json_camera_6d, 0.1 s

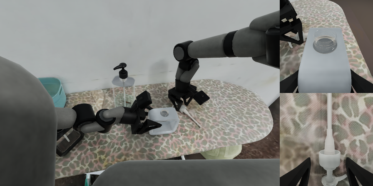R 186 58 613, 13 84 53, -83 39 -41, 54. L 61 96 502, 92 18 36, 14 71 -69, 50. Base. Camera 509, 0 -70 -72
{"right": {"position": [0.186, 0.058, 0.613], "rotation": [0.547, 0.390, -0.741, -0.827, 0.388, -0.406], "gripper": 0.054}, "left": {"position": [0.061, 0.096, 0.502], "rotation": [0.379, -0.678, -0.630, 0.135, 0.714, -0.687], "gripper": 0.050}, "base": [0.000, 0.000, 0.000]}

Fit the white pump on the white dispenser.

{"right": {"position": [0.186, 0.062, 0.617], "rotation": [0.541, 0.379, -0.750, -0.830, 0.384, -0.404], "gripper": 0.014}, "left": {"position": [0.061, 0.095, 0.502], "rotation": [0.379, -0.678, -0.630, 0.136, 0.714, -0.687], "gripper": 0.040}, "base": [0.000, 0.000, 0.000]}
